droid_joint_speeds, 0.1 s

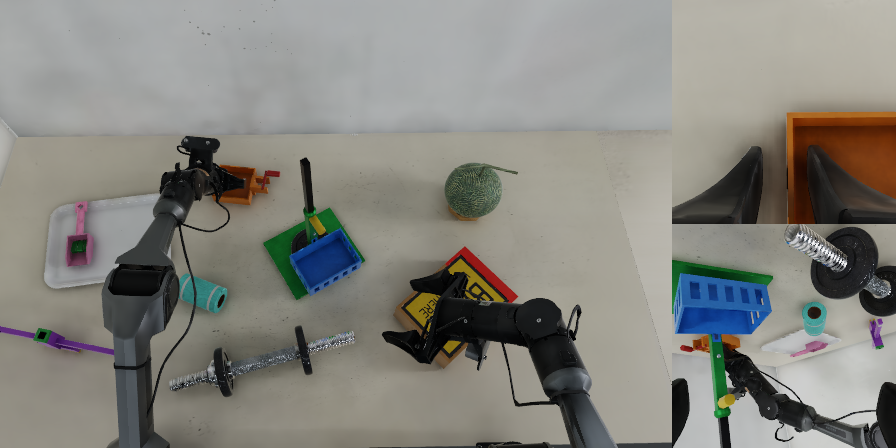R joints 2 68 -38 63 58 95, 232 -128 217, 29 75 -60, -84 49 21, 103. L joints -4 143 -111 -6 27 8, 612 251 19, 56 -8 -82, -13 -99 0, 25. Camera -2 -7 1046, 43 -1 -90, -2 -100 0

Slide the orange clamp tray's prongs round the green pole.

[0.00, 0.00, 0.00, 0.00, 0.00, 0.00, 0.00, 0.00, 0.00, 0.03, 0.00, -0.02, 0.01, 0.78]
